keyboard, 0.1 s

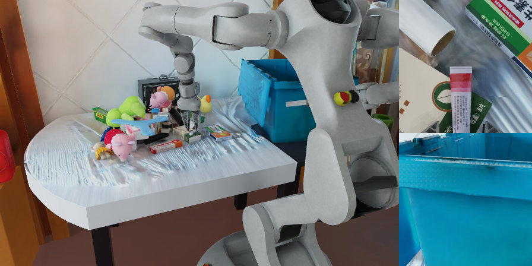R 435 393 1305, -36 34 87, 92 1 39, 119. L -30 544 1388, 9 97 22, 93 0 -36, 35. Camera 611, 0 38 93, 100 -1 0

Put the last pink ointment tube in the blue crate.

L> f3 x1
